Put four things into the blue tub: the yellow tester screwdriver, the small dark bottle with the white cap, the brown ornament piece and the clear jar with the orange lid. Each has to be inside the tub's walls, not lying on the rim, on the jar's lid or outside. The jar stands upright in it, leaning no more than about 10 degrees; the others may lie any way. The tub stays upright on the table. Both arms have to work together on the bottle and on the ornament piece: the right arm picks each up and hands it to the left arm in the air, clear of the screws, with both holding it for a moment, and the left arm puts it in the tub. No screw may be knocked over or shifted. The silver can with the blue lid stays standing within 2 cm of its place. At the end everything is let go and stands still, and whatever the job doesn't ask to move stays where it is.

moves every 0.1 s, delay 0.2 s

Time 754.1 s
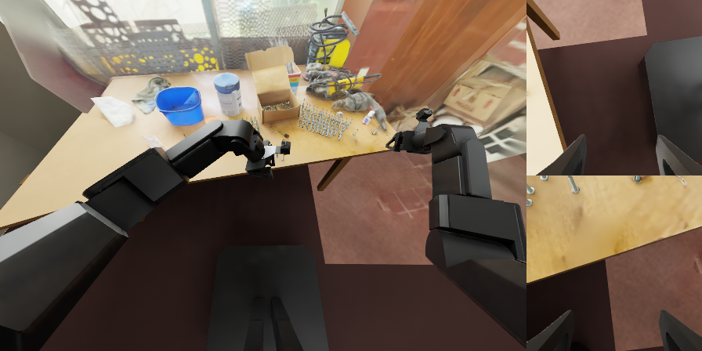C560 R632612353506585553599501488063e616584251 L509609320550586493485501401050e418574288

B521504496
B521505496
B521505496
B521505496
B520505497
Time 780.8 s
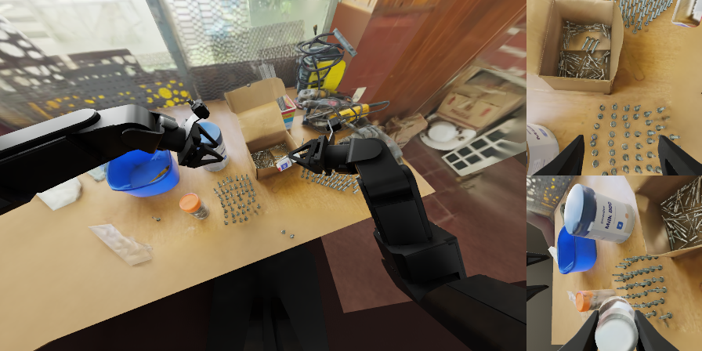C560 R518583313423551539558581510026e597597245 L472581315567571524538495408053e375538261

R499498502 L529490492503505496507
R499497503 L540487488504508494505
R500497503 L529490491504506496500e513516513
R499497502 L525497494504505497500e513516511
R499498502e495502501 L524502497503504497500
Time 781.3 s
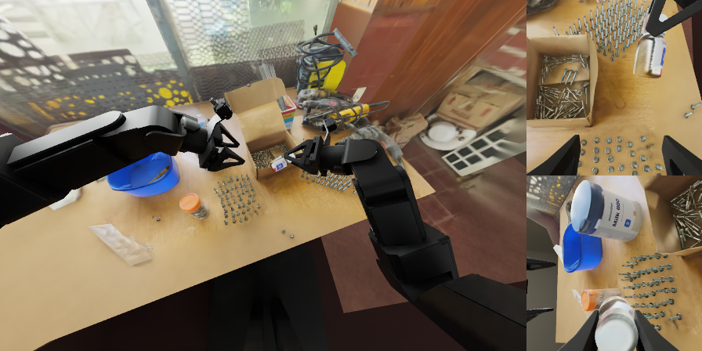C560 R516583313422549539557582510026e594598246 L487577311574565520529496404059e381545268

R499498502 L527508493500505496500
R500498502 L522508495501504497500
R502500502 L513511496
R502500502 L510512497499502500500
R502501501 L509511497
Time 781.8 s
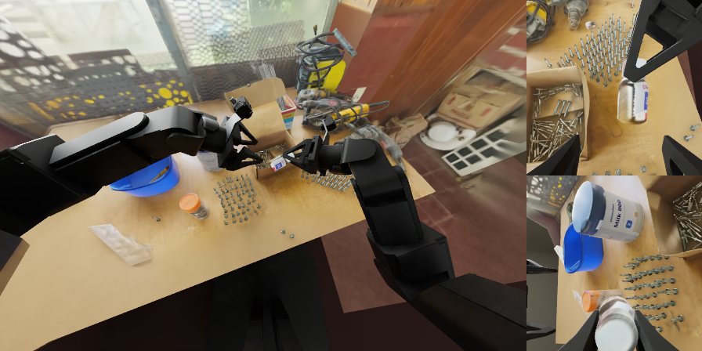C560 R515582313422549539557582511026e593598246 L499575311579558518522500403059e388551274

R502501501 L507513498499501500500
R502500501 L507512497500502500500
L506512497
L506511497499501500500
L506511497499502499500
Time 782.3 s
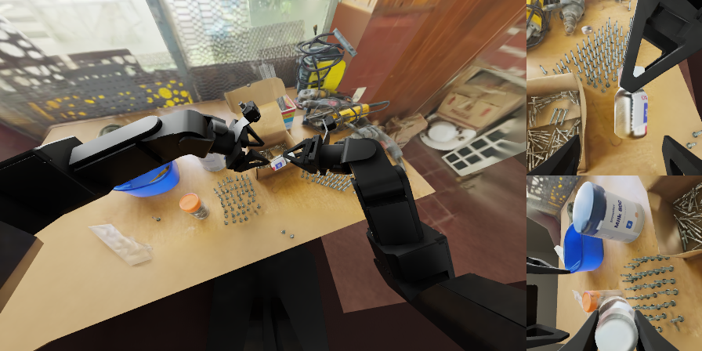C560 R515582313422549539557582511026e593598246 L502577311580557518521501402059e390553276

L503511497
L501510498
L500508496
L500508496
L500507496
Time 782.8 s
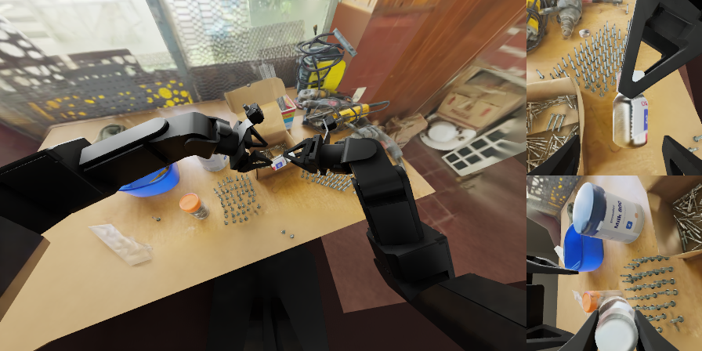C560 R515582313422549539556582511026e593598246 L504578312581556517519501402059e392555277

L500507496
L500505497
L500503498
hold
hold
hold
